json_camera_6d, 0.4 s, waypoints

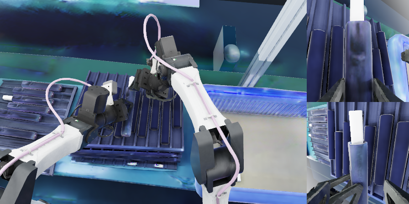R -43 -37 846, -58 24 78, 80 35 49, 61. L -91 15 869, 50 -23 84, 82 -20 -54, 30. Camera 1051, 2 -46 -89
{"right": {"position": [-0.043, -0.037, 0.846], "rotation": [0.156, -0.906, 0.394, 0.799, 0.350, 0.489], "gripper": 0.061}, "left": {"position": [-0.091, 0.015, 0.869], "rotation": [-0.294, -0.952, -0.088, 0.818, -0.202, -0.539], "gripper": 0.030}}

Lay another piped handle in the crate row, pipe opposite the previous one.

{"right": {"position": [-0.074, -0.024, 0.890], "rotation": [0.147, -0.910, 0.387, 0.800, 0.340, 0.495], "gripper": 0.062}, "left": {"position": [-0.091, 0.015, 0.869], "rotation": [-0.294, -0.952, -0.088, 0.818, -0.202, -0.539], "gripper": 0.000}}
